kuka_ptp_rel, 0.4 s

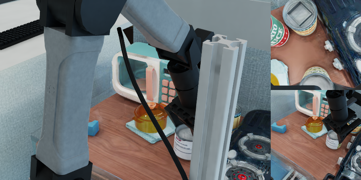R joints -7 103 61 -25 6 15, 356 -52 45, 38 -16 -91, -40 -92 -1, 63. Camera -224 -315 511, 71 51 -48, 58 -81 0

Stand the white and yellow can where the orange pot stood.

PTP_REL {A1 -0.01, A2 -0.03, A3 -0.13, A4 0.15, A5 0.04, A6 0.03}
GRIP(74.0)
